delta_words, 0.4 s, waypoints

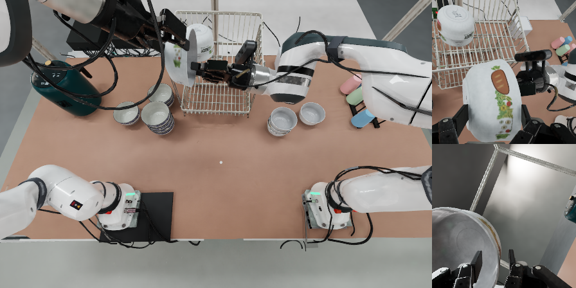R -73 399 400, -97 -23 3, -20 89 41, 39. L -103 289 355, 45 81 37, 88 -35 -31, 73. Camera 936, -1 93 36, 100 2 0

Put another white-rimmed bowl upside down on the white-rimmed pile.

R right 145 down 64 near 4 tipnear 2 cw 1 tipright 16 open 1 L left 72 down 12 near 7 tipnear 6 cw 12 tipleft 14 close 40
